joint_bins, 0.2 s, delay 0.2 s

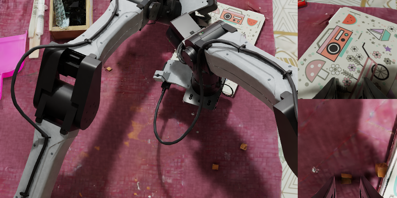R joints 35 121 89 -59 0 -36, 321 -65 14, -2 -2 -100, 94 -34 -1, 29. L joints -24 153 128 -29 44 45, 515 -75 24, 10 -81 -58, -99 -11 -1, 30. Camera 1 -2 840, 36 7 -93, 2 -100 -6

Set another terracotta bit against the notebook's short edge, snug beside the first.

137 114 104 142 128 146 76 128 127 127 129 128 128 75
